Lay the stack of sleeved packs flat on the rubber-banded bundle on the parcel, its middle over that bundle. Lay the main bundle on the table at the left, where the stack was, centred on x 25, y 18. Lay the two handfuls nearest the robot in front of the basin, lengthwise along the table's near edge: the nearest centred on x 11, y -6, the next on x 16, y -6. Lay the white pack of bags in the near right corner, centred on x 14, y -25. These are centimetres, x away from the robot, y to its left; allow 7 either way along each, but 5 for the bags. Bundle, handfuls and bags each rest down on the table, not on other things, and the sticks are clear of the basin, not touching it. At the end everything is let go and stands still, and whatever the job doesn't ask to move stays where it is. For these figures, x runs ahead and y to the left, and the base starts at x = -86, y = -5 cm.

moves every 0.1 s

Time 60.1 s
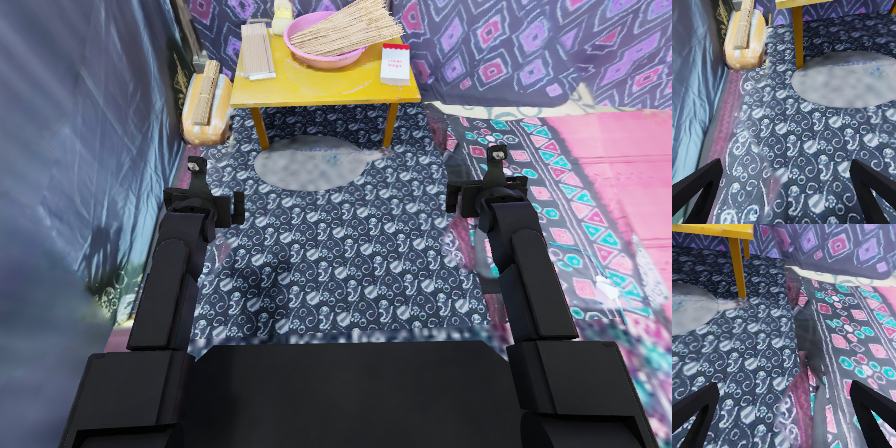C560 R575627350510553584599485498099e581604232 L434632346490557582599514503099e432604230

R501498497499496498500 L504497502498499499500
R502497494497493495500 L507495503496498498500
R508495489496490492500 L513488509496498497500
R508492486496487490500 L520480514496498496500
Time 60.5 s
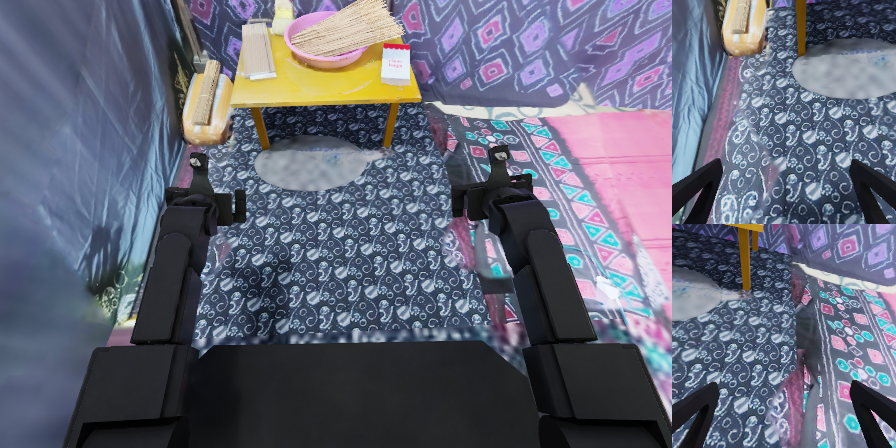C560 R577627348505556582597479509099e587602231 L435632347488564576599512505099e433604233

R506491485495485490500 L523477515496498496500
R506491485495485490500 L523478515495498496500
R506490485496485489500 L522480514495498496500
R505491484495484489500 L522479515495498496500
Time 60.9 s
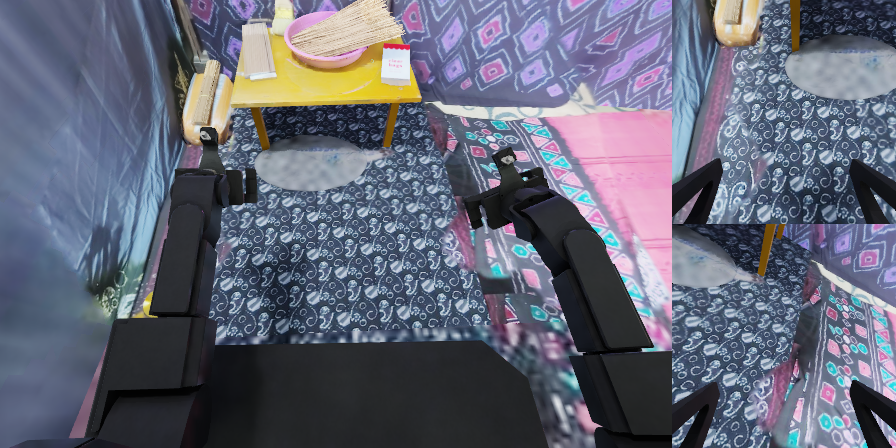C560 R579624343496562578589467531099e600597229 L442626351488573568599509508099e438604241

R505492484495484489500 L522482513495498496500
R506490485495485489500 L521483513495498496500
R505491484495485490500 L520489511495498496500
R504492485495484490500 L518492511495498497500
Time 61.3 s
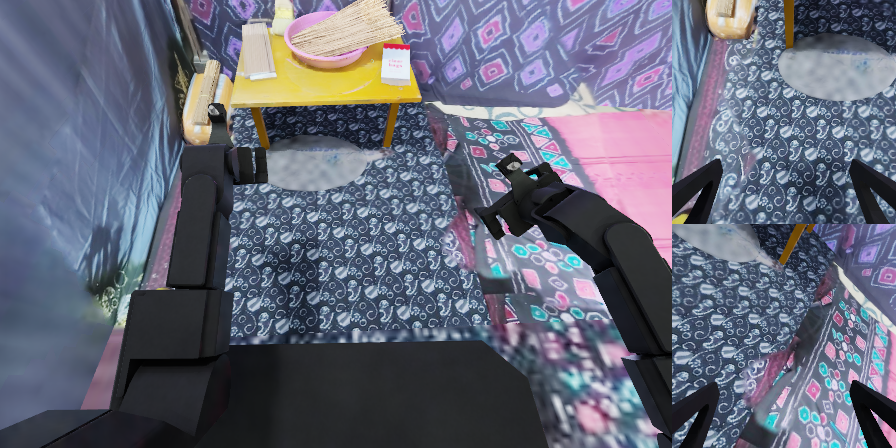C560 R581621337488569571575459552099e612589229 L448620355489578562599505511099e443603250

R506493484495484489500 L517500509494498497500
R506491485495485489500 L517502509495499497500
R505489487495484489500 L516504507495499497500e505495515
R504489488496484489500 L515505507495499497500e503494515
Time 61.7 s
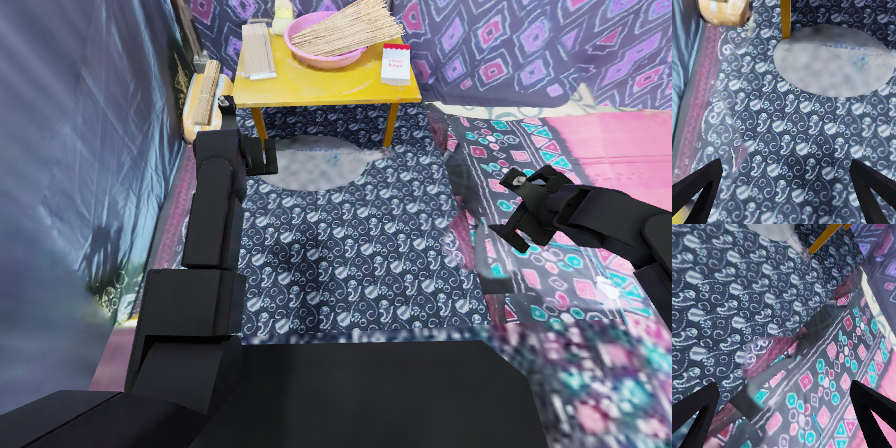C560 R584620330484578561555456571099e622580230 L452620358489582555599503514099e446601256

R506486491497485490500 L515504507495500497500
R505486490496484490500 L513504507495499497500
R505487490496484489500 L515503506496499497500
R505486491497484490500 L515503505497500497500
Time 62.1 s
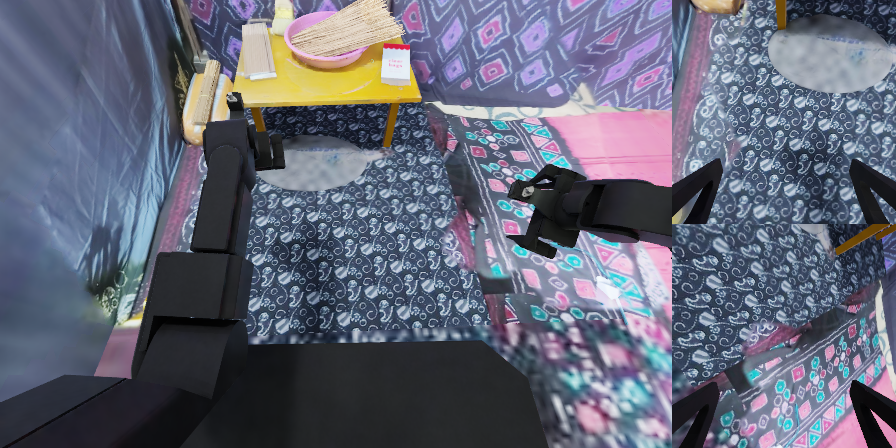C560 R587617324483584551531456584099e630570233 L455621360491586551599501516099e448599260

R505487490496484490500 L509502503e498496507
R506488489496485490500 L506502502e494497505
R505488490497485490500 L502501501
R505490489496484489500 L494501501
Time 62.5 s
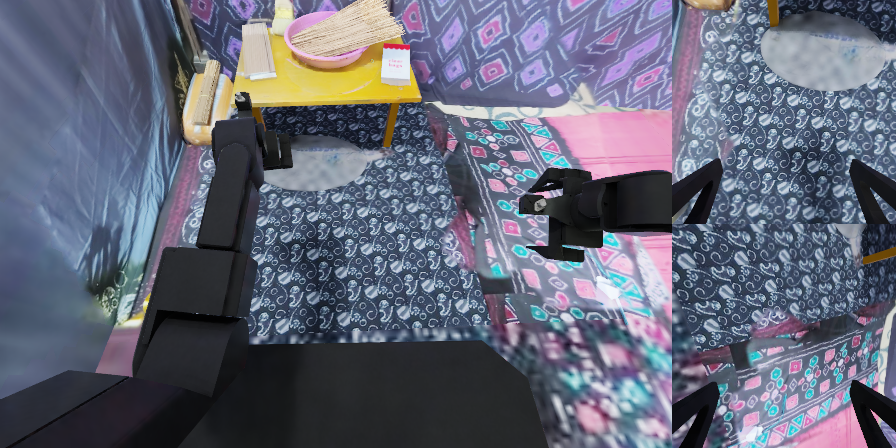C560 R589614318484590540507460592099e635562236 L459622360492586550599500515099e448599262

R504493490496484489500 L495500501
R506495491497484489500 L497500501
R506499489496484490500 L497500501
R506501488496484490500 L497500501e491497503
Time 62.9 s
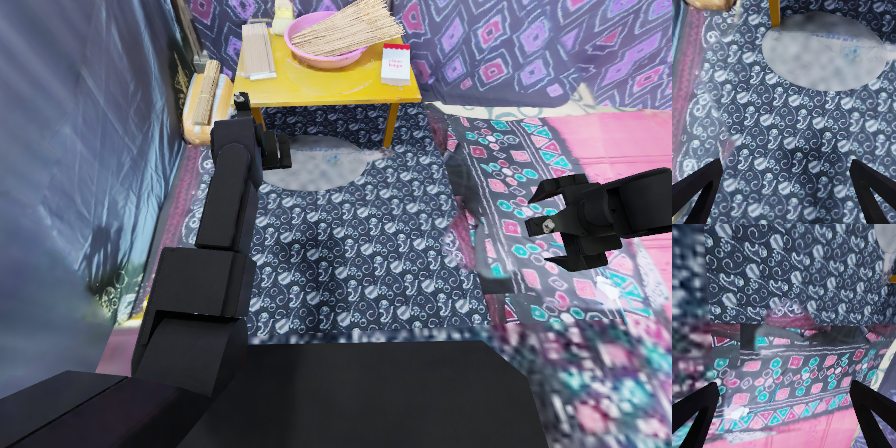C560 R591615313489595530480468593099e637556240 L458622360492586550599500516099e447599262

R506502489496485490500 L497500501e490497504
R505502488496484489500 L495500501
R505502489496484489500e507475516 L498500501
R504502489496484490500e507472517
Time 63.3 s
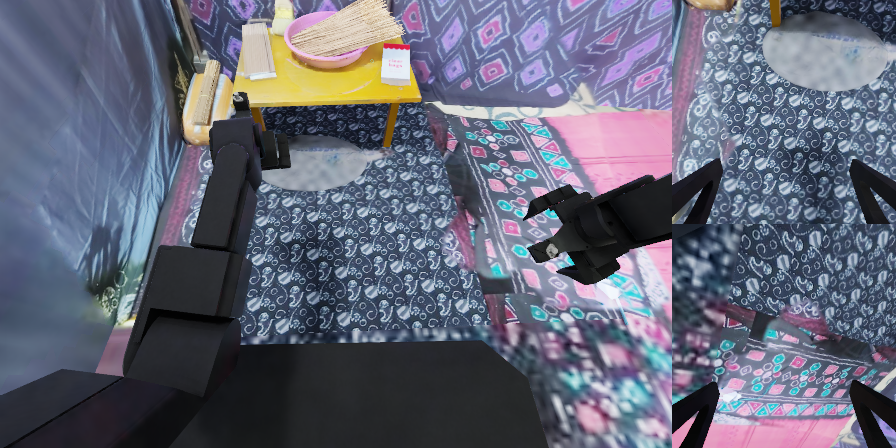C560 R593618308496598521457479588099e638551245 L458622360492586550599500516099e445598262

R510502488496484488500
R506503487496485491500
R500501492498489495500
R502499494498492495500 Le493498503
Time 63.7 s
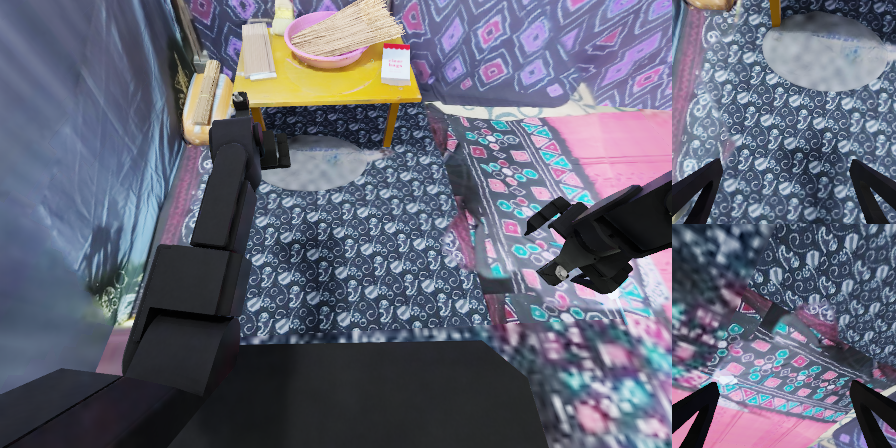C560 R595620303503599516441489580099e639545249 L458622360492586550599500516099e445598262

R504499496499492494500e502484511 Le493497503
R502499495498492495500e501483512 L498499501
R506498495498493494500
R504500495499493495500
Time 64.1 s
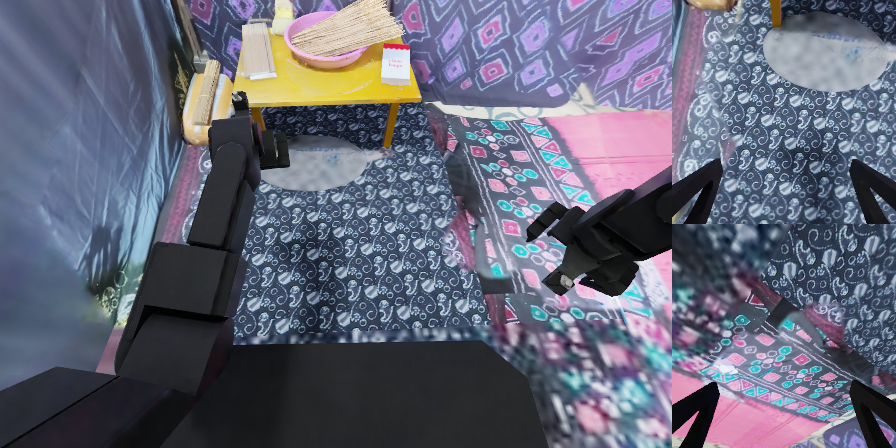C560 R597621301509599513433496575099e639541253 L457622361492586550599500516099e443598263

R501501494498492496500
R502499496499493496500
R502497499501496497500e501490506
R501497500e501491503
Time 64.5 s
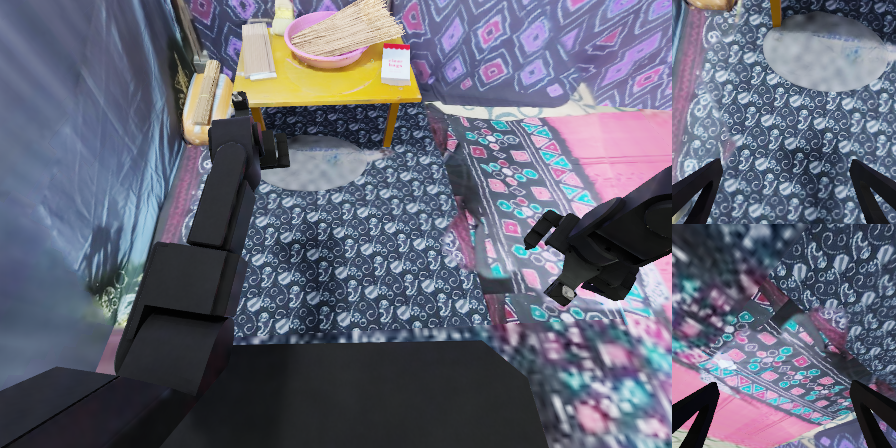C560 R597622300512599512428500570099e639539255 L457622361492586550599500516099e443598263

R502496501
R501497502
R501497501
R501497502
R501497501
R501498501
R501498501
R501498501
R501498501
R501497501
R501497501
R501497501 B505500500
R501498501 B510501501
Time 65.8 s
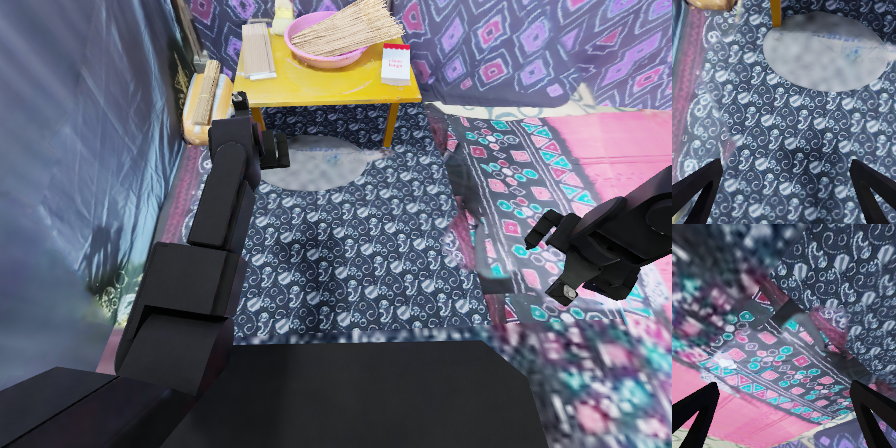C560 R597621300512599512428500570099e639538256 L457622361492586550599500516099e443598263

R501498501 B515501501
R501498501 B519501501
R501498501 B520502500
R501498500 B521502500
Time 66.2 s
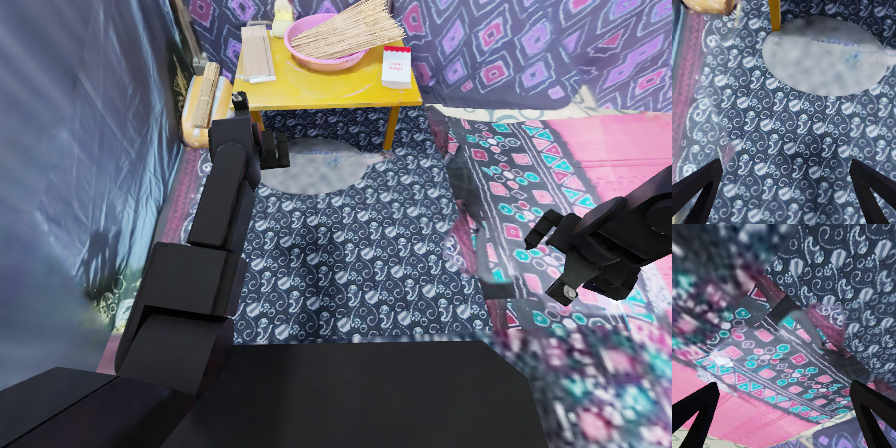C560 R596623301512599512427500569099e638540257 L455623360491586550599500517099e442599262

R501498501 B520502500
R501498501 B520503500
R501498501 B520503501
R501498501 B520503501
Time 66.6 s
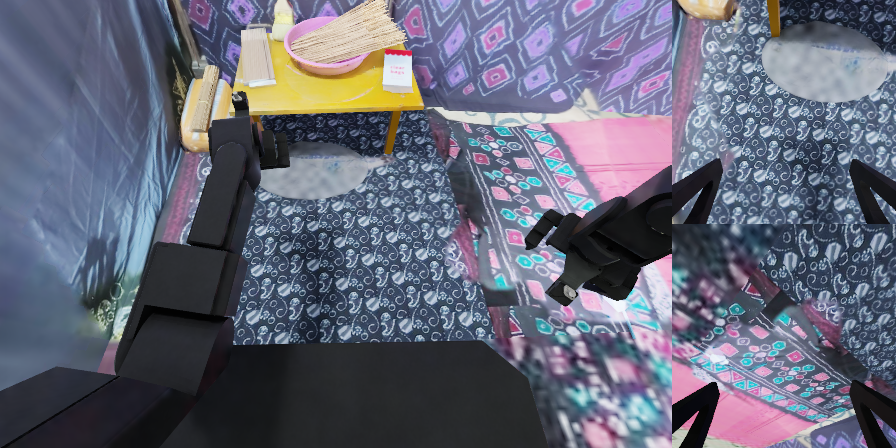C560 R598621300512599512428500570099e640539255 L458622361492586550599500516099e444598263

R501498501 B520503501
R500498500 B521503500
B521503500
B521503501
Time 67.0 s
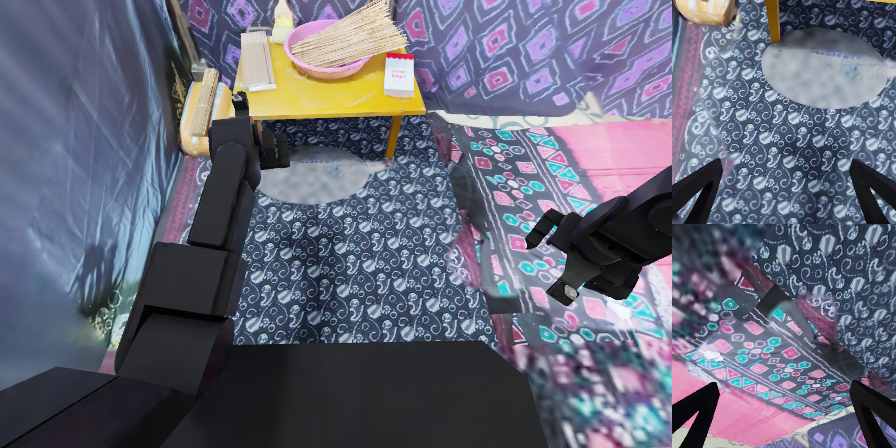C560 R596621298512598513427500569099e639538254 L456622358491586550599500517099e442598260

B520502501
B520502500
B520502500
B520503501
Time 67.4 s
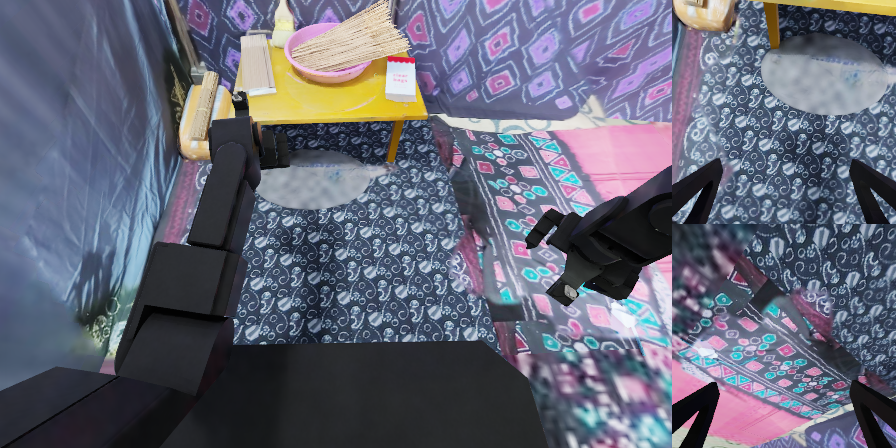C560 R597624300512598513428500570099e639541255 L458624361492586550599500515099e443600263

B520503501
B520503501
B520503501
B520503501
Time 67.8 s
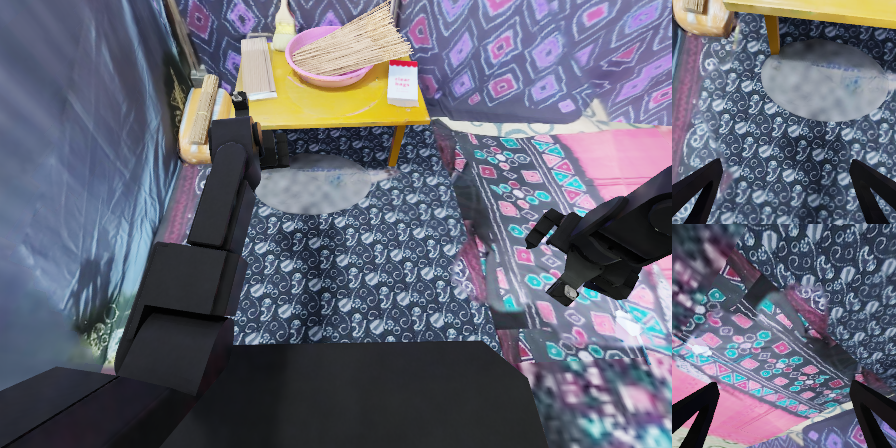C560 R597622303512598513427500568099e640539259 L457623362491586550599500517099e443598264

B521503500
B521503500
B521503501
B520502501
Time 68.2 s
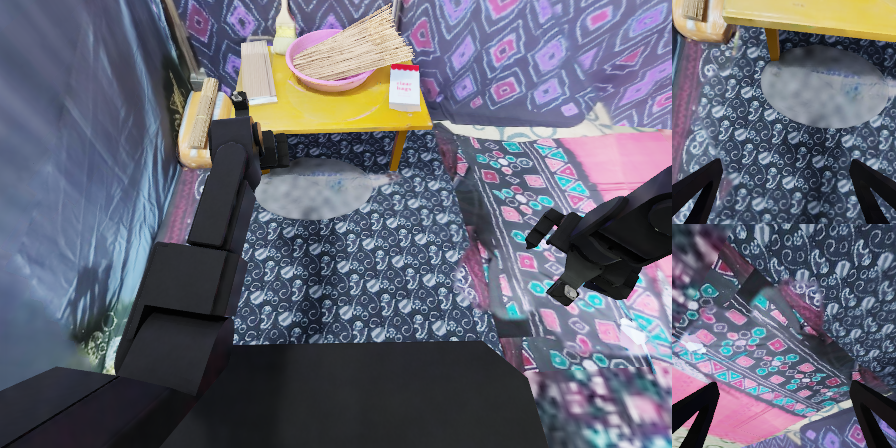C560 R598626296512598513427500568099e640544251 L457627355491586550599500517099e444603257

B520502501
B520502500
B520503500
B520503501
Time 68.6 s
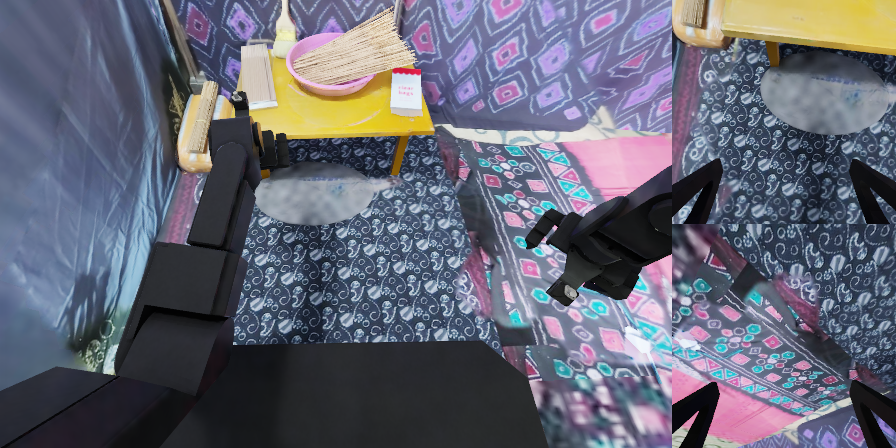C560 R601622300512598513427500569099e643540255 L460623359491586550599500516099e447599261

B520503501
B520503501
B520503501
B520503500
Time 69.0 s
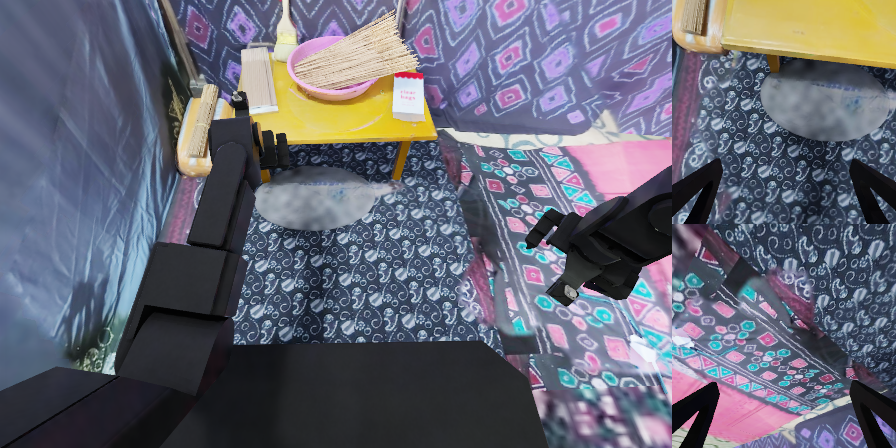C560 R599623301512598513428500569099e641540256 L459624361492586550599500516099e445599264

B521503500
B521503501
B521502501
B521502501
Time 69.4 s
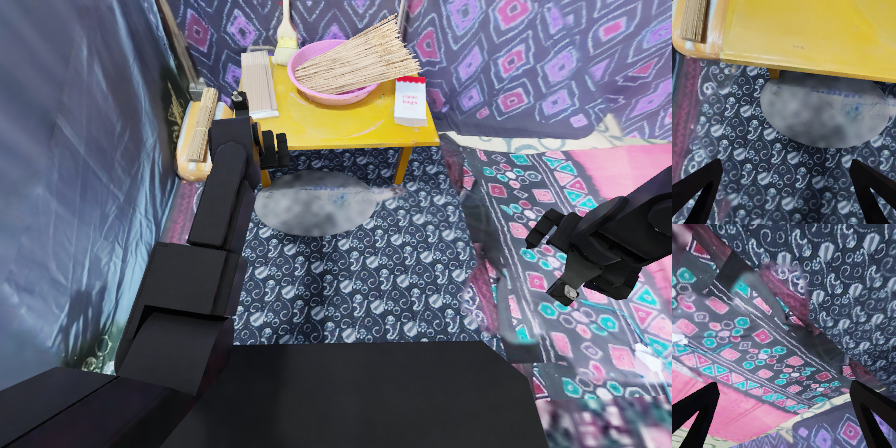C560 R597624301512598513428500570099e639541256 L458625362492586550599500515099e443601264

B520502501
B520503500
B520503500
B520503501
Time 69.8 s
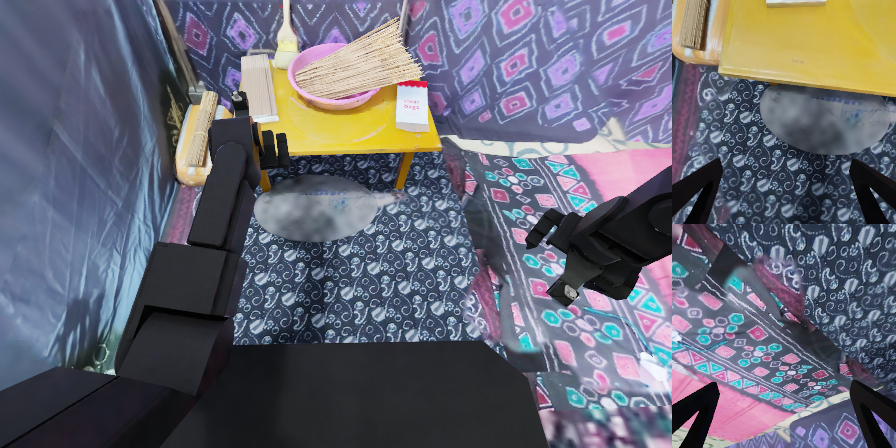C560 R598621302512598513427500569099e640538258 L457622362492586550599500516099e444598264

B520503501
B520503501
B520503501
B520503500
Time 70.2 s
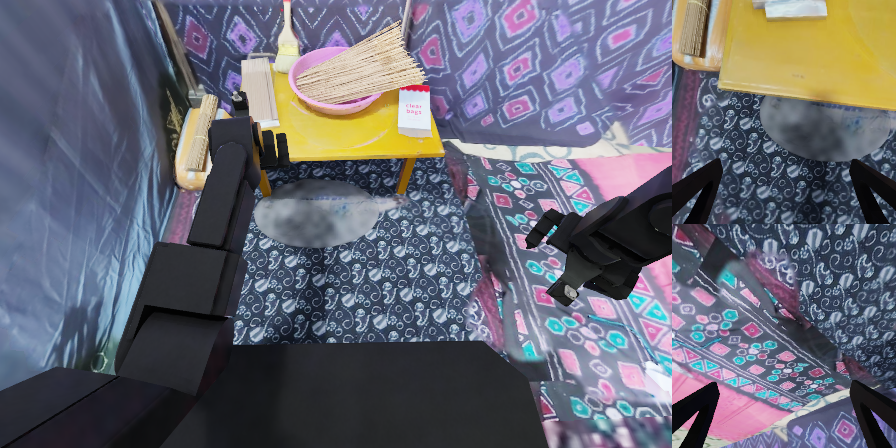C560 R598621301512598513428500569099e640539256 L458622362492586550599500515099e443598264

B520503500
B521503501
B521502501
B521502501
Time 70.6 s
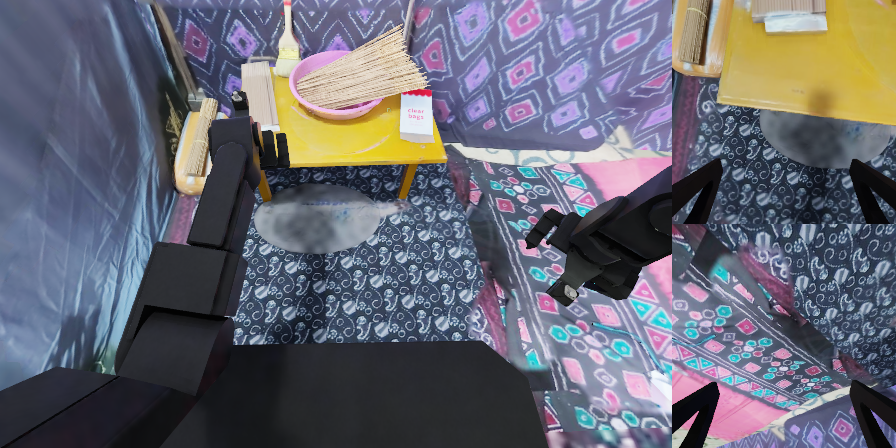C559 R595624304512598513428500569099e638541259 L455625364492586550599500516099e441601266

B520502501
B520503500
B520503500
B520503501
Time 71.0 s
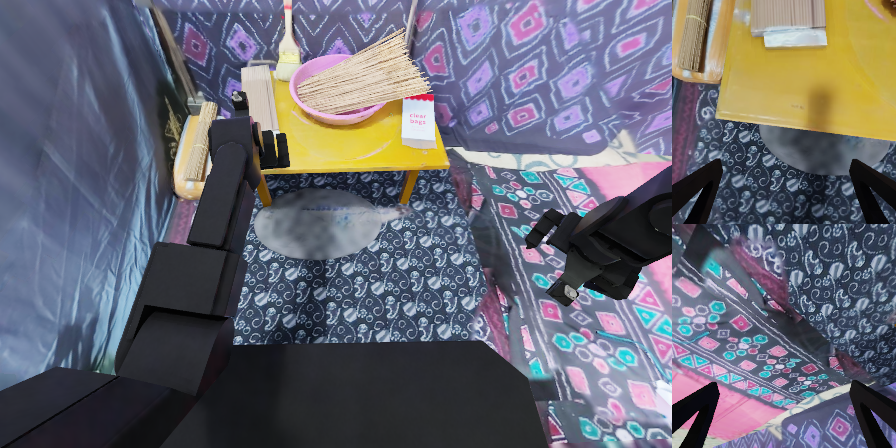C559 R597621303512598513427500569099e640538258 L457622362491586550599500517099e443598264

B520503501
B520503501
B520503500
B521503500
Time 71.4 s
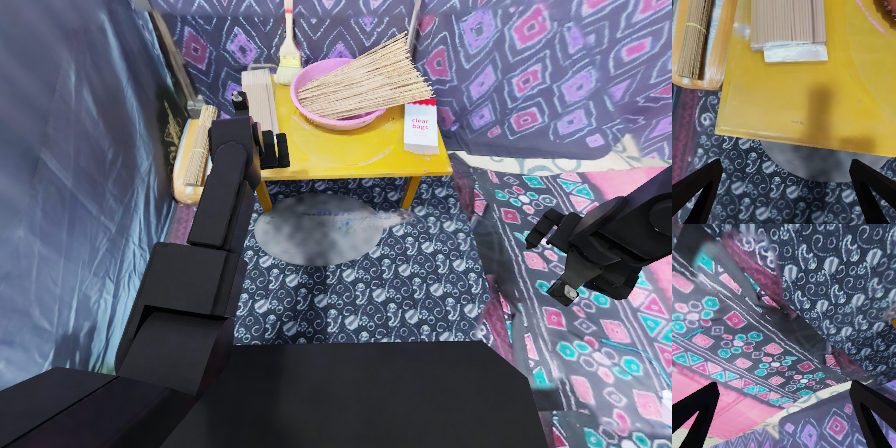C560 R599623303512598513427500568099e642540259 L458623362491586550599500517099e445599264

B521503501
B521502501
B520502501
B520502501
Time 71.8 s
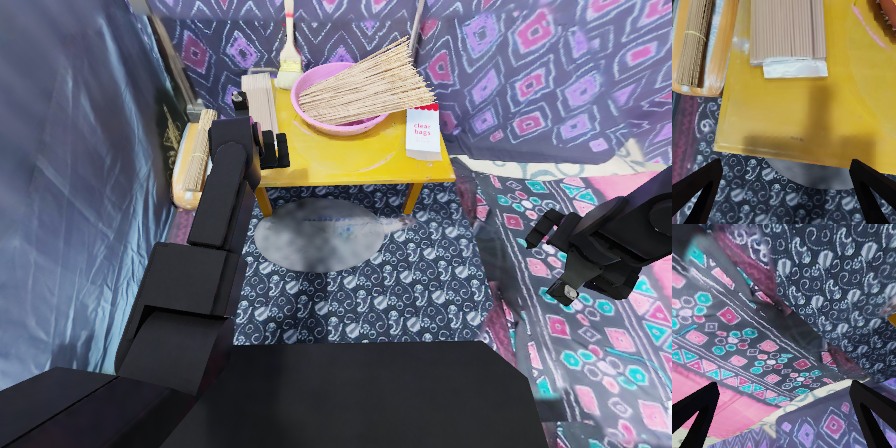C560 R599622307512598513428500569099e642539262 L459623367492586550599500516099e445598269

B520503500
B520503500
B520503501
B520503501
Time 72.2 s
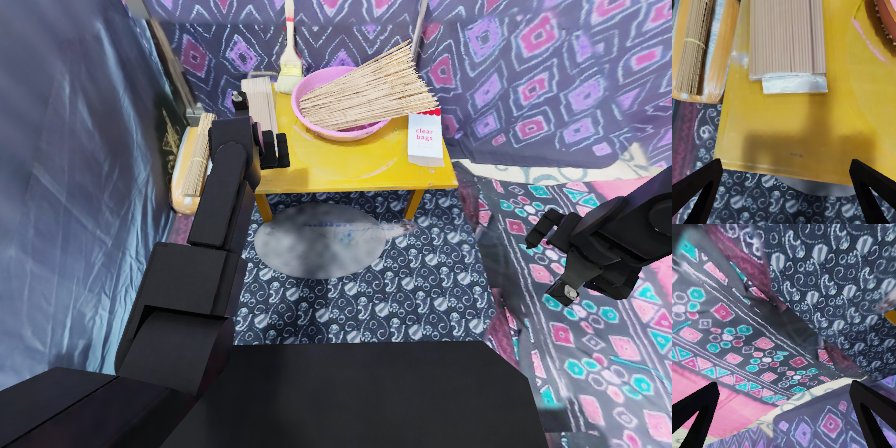C560 R593623298512598513428500569099e636540254 L454624359492586550599500516099e439599261

B520503501
B521503501
B521503500
B521503501
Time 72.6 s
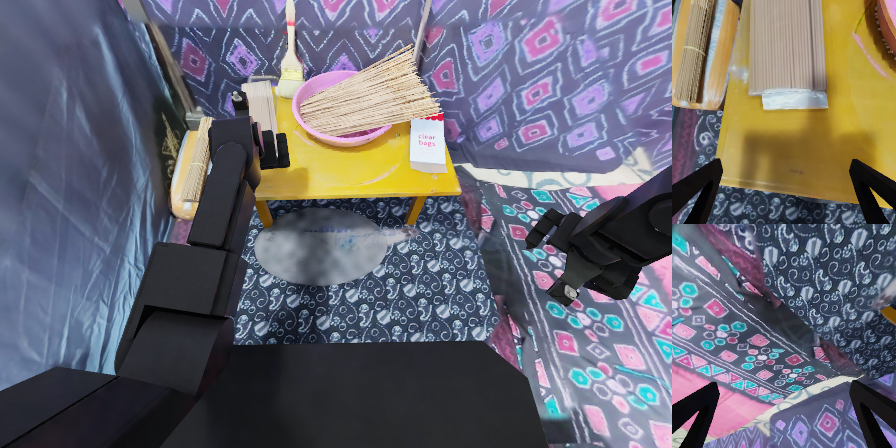C560 R597620302512598513427500569099e640538257 L457621361491586550599500517099e443597263

B521502501
B520502500
B520502500
B520503501
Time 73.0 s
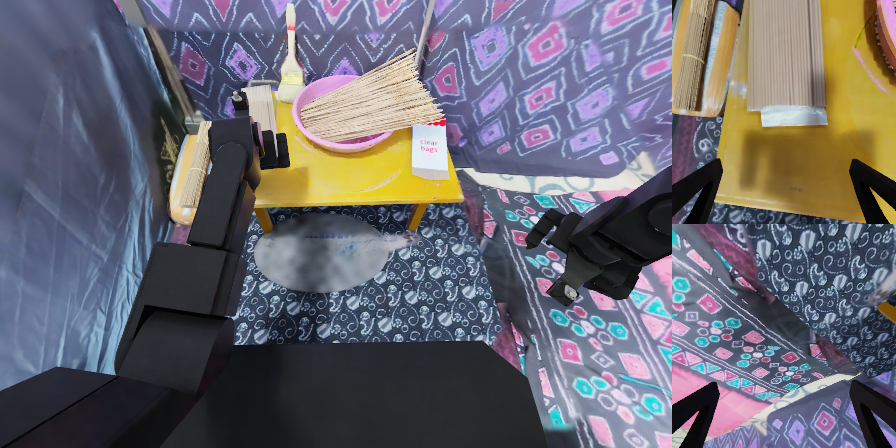C560 R601625302512598513427500569099e643542258 L460626362492586550599500516099e447602264

B520503501
B520503501
B520503501
B520503501
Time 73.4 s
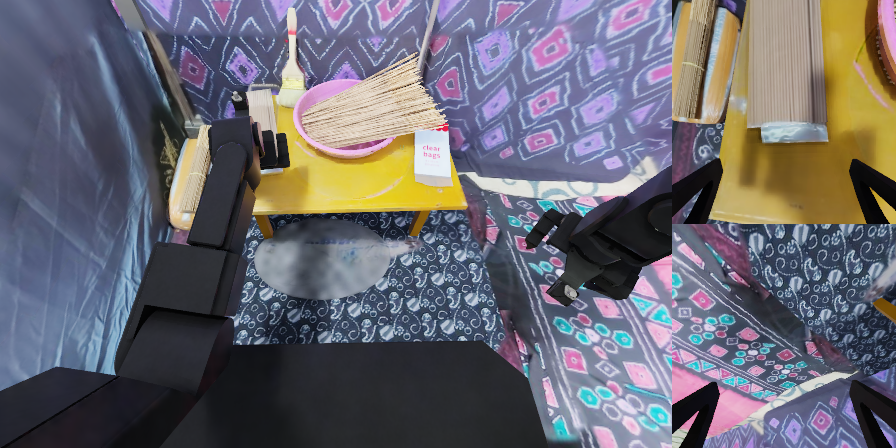C560 R600622303512598513428500569099e642539258 L460623363492586550599500516099e446599265

B520503500
B521503500
B521503501
B521502501
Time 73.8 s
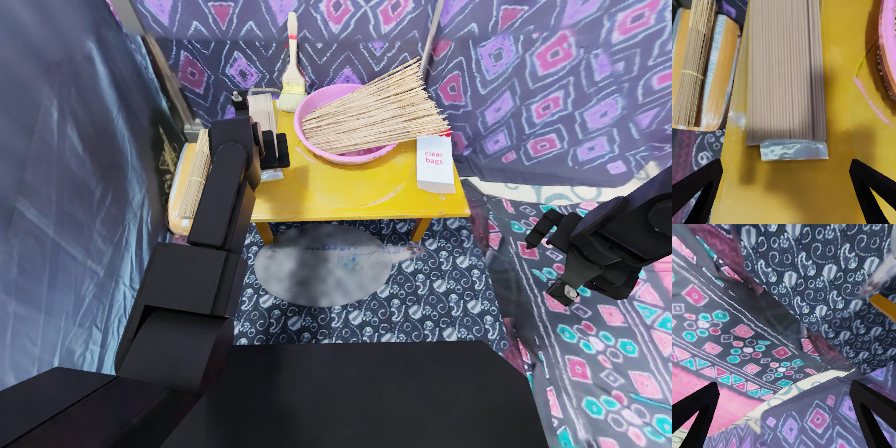C560 R599623303512598513427500569099e641541259 L458624363491586550599500517099e445600265

B520502501
B520502501
B520503500
B520503500
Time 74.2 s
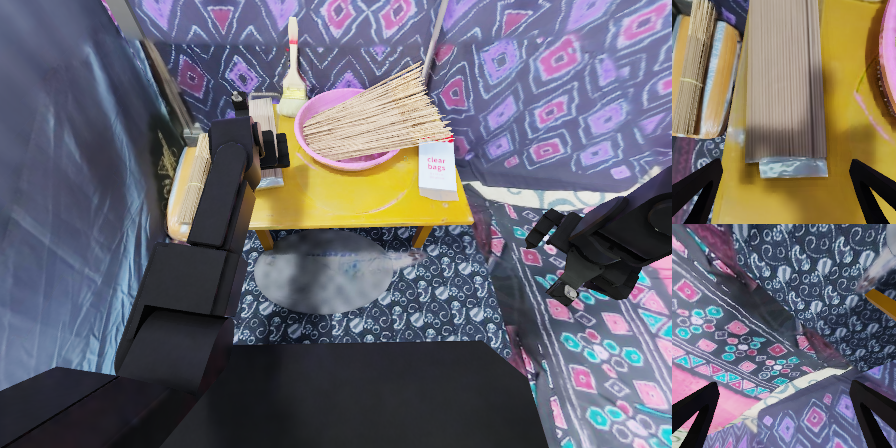C559 R595621302512598513428500569099e637538257 L456621363492586550599500515099e441597265

B520503501
B520503501
B520503501
B520503501
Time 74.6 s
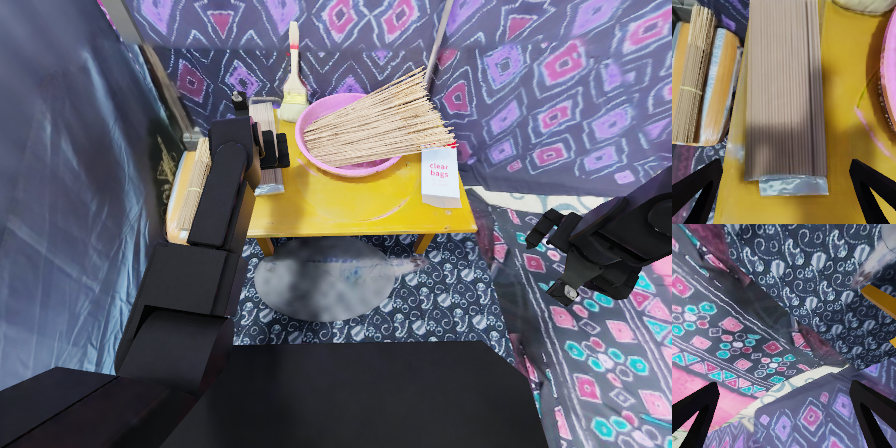C560 R598621305512598513428500569099e640538261 L458621366492586550599500516099e443597268

B520503500
B521502501
B521502501
B521502501
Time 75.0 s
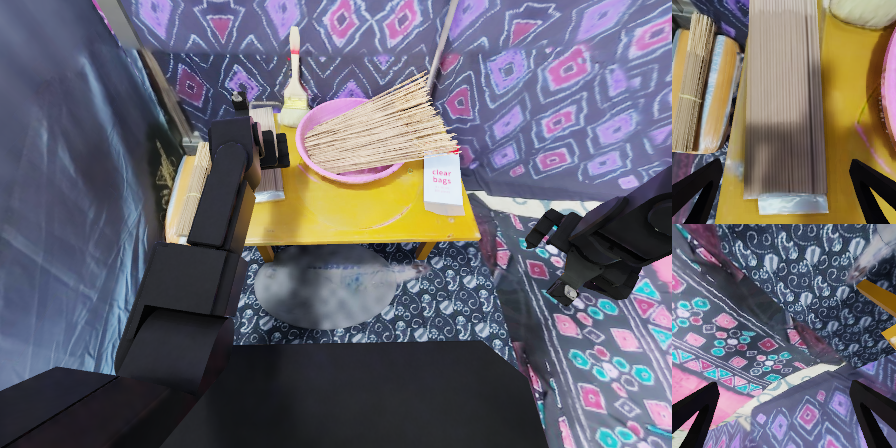C560 R600624302512598513427500568099e642542258 L459625361491586550599500517099e446601263

B520503500
B520503500
B520503501
B520503501
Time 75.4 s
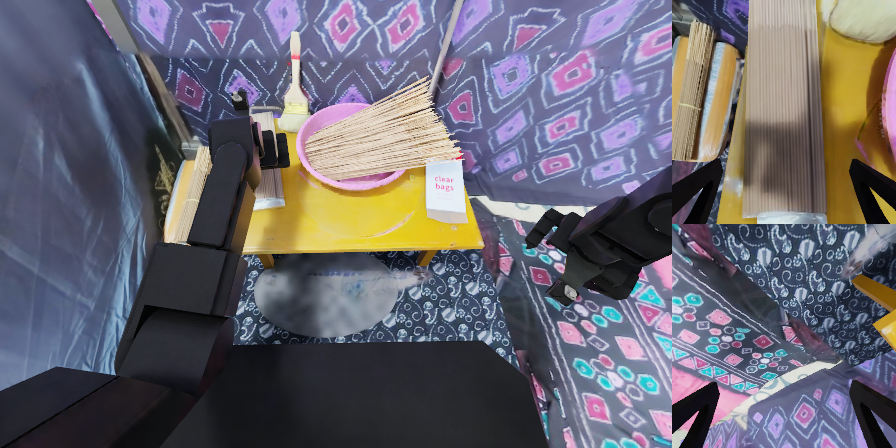C560 R600621305512598513427500569099e643538260 L460622365492586550599500516099e446598267

B516502500
B511502500
B506501500
hold
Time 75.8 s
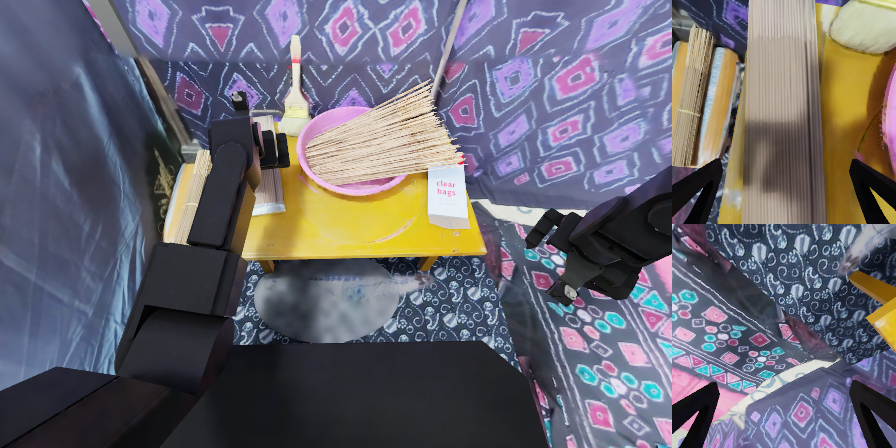C560 R595621300512598513428500570099e637538255 L456622362492586550599500515099e441598264

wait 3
B506501501
B511501502
B516501503
B519500503
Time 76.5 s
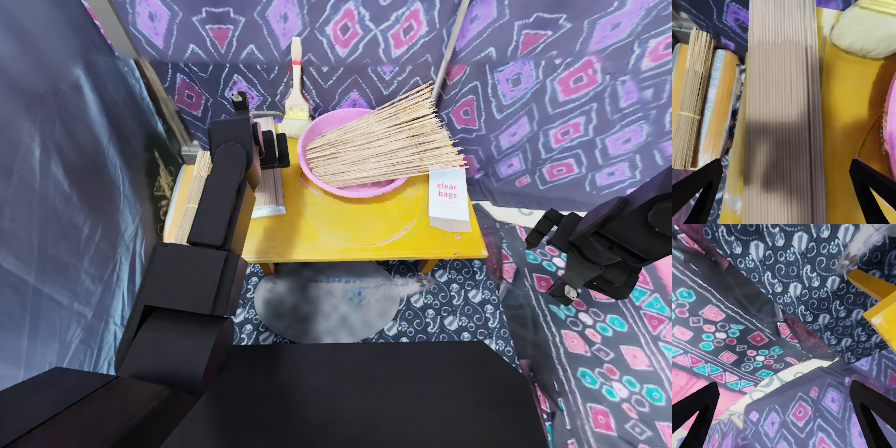C560 R598622299512598513428500569099e640539254 L458622360492586550599500515099e443598262

B515501502
B510501501
B505501501
hold
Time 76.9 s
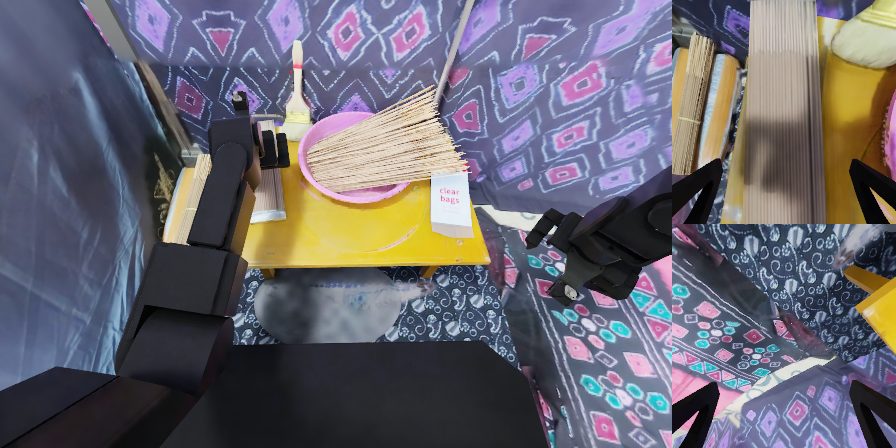C560 R598620300512598513427500569099e641537256 L458621359491586550599500517099e444596261

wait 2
L499507502
L499514504
L499514502
L500513501
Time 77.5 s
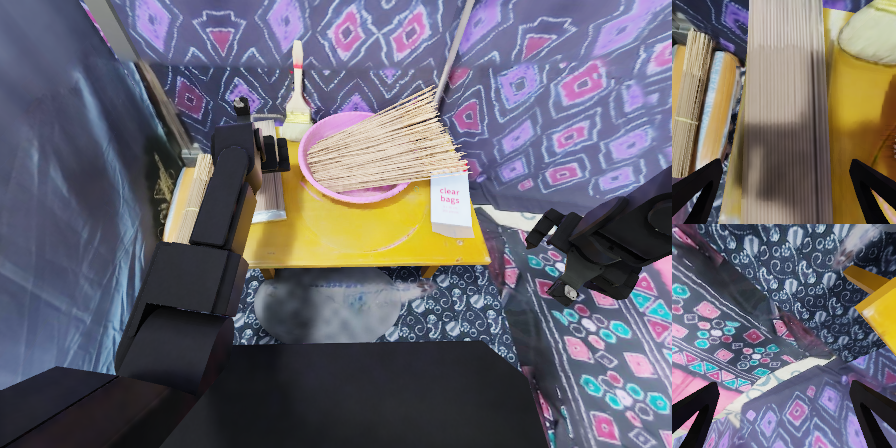C560 R598620300512598513427500569099e641537256 L457625360491587549599501517099e444596262

L500511503
L501512502
L501511501
L501508501
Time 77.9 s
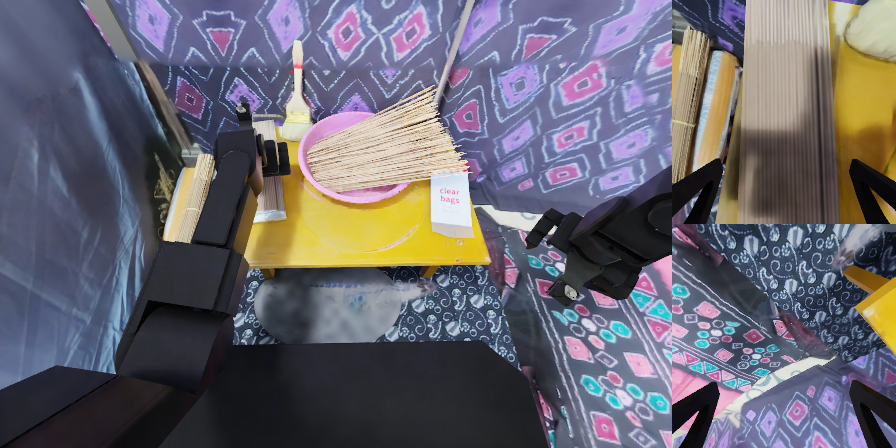C560 R598620300512598513427500569099e641537256 L457628361491586549599501516099e444596262

L502507501
L502508501
L503509500
L503507499
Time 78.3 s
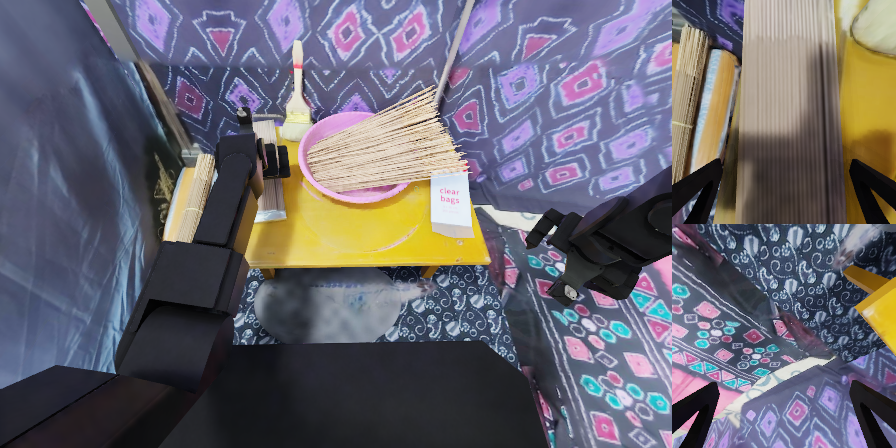C560 R598620300512598513427500569099e641537256 L456631361490586549599502517099e444596262

L504503499e498498502
L504502499e498498502
hold
L497500501
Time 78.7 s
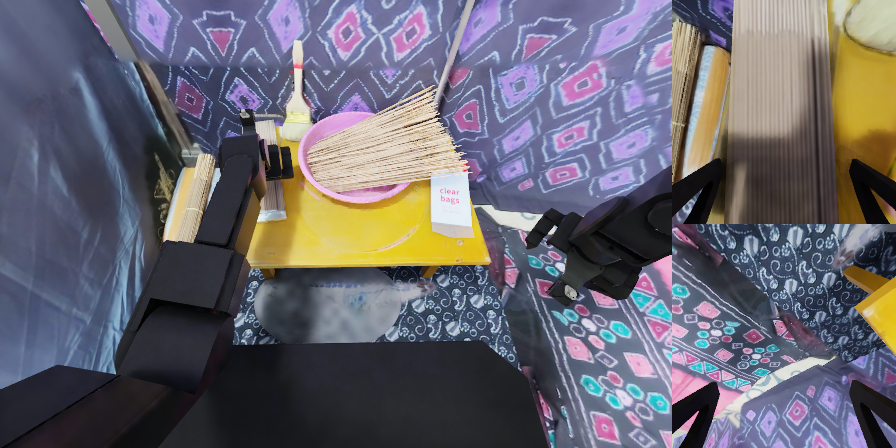C560 R598620300512598513427500569099e641537256 L458631361492587549599500516099e444596262

L497500501
L497500501
L497501500
L497501500
L497500500
L497500500
L497500500
L497500500
L497500500
L496504500
L496507500
L497509499
L498507498
